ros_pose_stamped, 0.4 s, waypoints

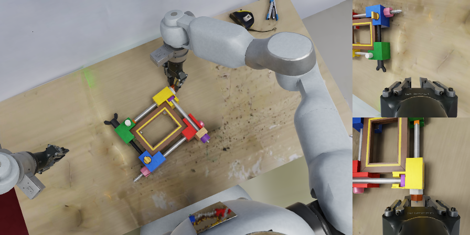R 492 -108 29, -25 16 -96, 94 28 -20, 25. L 409 301 137, 15 -34 -93, -29 88 -37, 20. Camera 145 41 1239, 20 -9 -98, -42 -91 0
right_pose: {position: {x: 0.4919, y: -0.1075, z: 0.0290}, orientation: {x: -0.602, y: -0.784, z: 0.012, w: 0.149}}
right_gripper: {position: 0.0255}
left_pose: {position: {x: 0.4088, y: 0.3005, z: 0.1374}, orientation: {x: -0.157, y: 0.969, z: -0.185, w: 0.045}}
left_gripper: {position: 0.0198}

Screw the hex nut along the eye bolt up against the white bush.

right_pose: {position: {x: 0.4925, y: -0.1080, z: 0.0304}, orientation: {x: -0.605, y: -0.781, z: 0.029, w: 0.152}}
right_gripper: {position: 0.0396}
left_pose: {position: {x: 0.4087, y: 0.3005, z: 0.1372}, orientation: {x: -0.157, y: 0.969, z: -0.185, w: 0.045}}
left_gripper: {position: 0.0200}
